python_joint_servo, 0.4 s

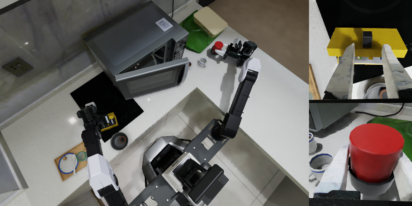R joints -62 157 -103 -37 80 -16, 404 -722 109, 95 32 -3, 32 -95 -1, 56. L joints -19 140 -123 41 -4 0, 512 158 133, 51 -20 -84, -36 -93 0, 35. Camera 164 69 926, 26 -23 -94, -66 -75 0
right.servo_j([-1.077, 2.742, -1.796, -0.651, 1.393, -0.273])
right.gripper.move(0.056)
left.servo_j([-0.326, 2.442, -2.155, 0.724, -0.078, 0.001])
left.gripper.move(0.035)

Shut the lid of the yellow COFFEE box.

right.servo_j([-1.064, 2.704, -1.681, -0.747, 1.384, -0.252])
right.gripper.move(0.016)
left.gripper.move(0.034)
